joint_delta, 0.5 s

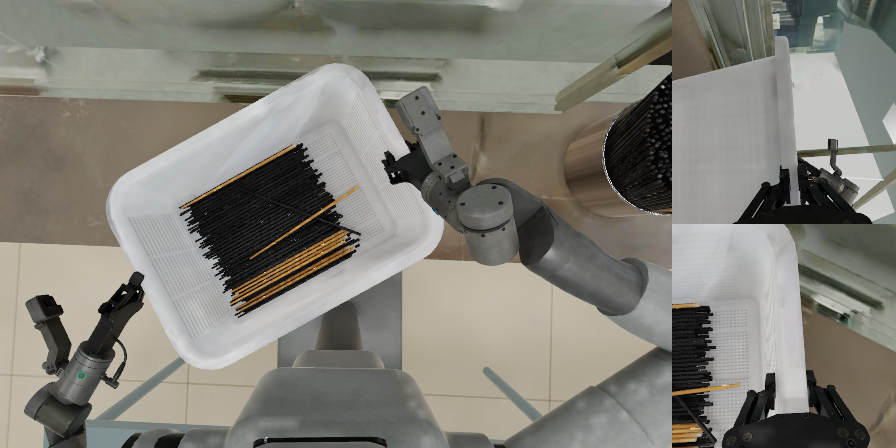R joints 90 57 -83 -121 137 46 -56, 441 -99 179, 51 29 -81, 49 -87 0, 29. L joints 77 19 -57 -127 -132 55 -26, 225 333 193, 87 -49 0, 0 0 100, 8. Camera 295 -6 837, 3 2 -100, 1 -100 -2

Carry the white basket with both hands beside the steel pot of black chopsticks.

R522554478469511491497471 L479534517491488487531492
